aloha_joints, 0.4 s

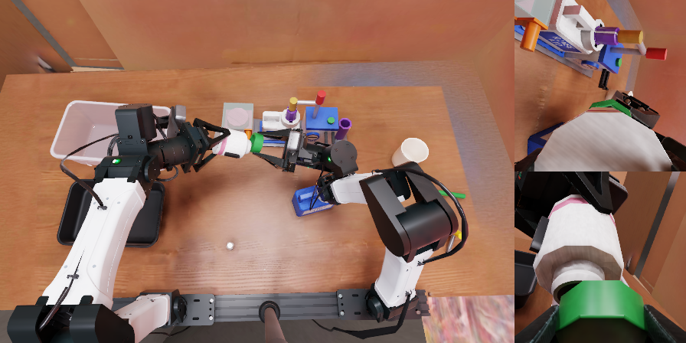R joints 21 118 46 88 -57 -3, 364 28 199, 21 97 15, 93 -25 29, 46. L joints 0 83 62 -26 50 -48, 358 119 232, 42 -77 -47, 20 -43 88, 60. Camera 68 36 801, 35 0 -94, -3 -100 -1
[-0.003, 1.446, 1.074, -0.461, 0.876, -0.840, 0.64, 0.360, 2.054, 0.811, 1.541, -0.993, -0.048, 0.49]

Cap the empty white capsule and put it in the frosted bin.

[-0.037, 1.438, 1.044, -0.465, 0.951, -0.865, 0.21, 0.326, 1.941, 0.686, 1.513, -1.003, -0.095, 0.00]
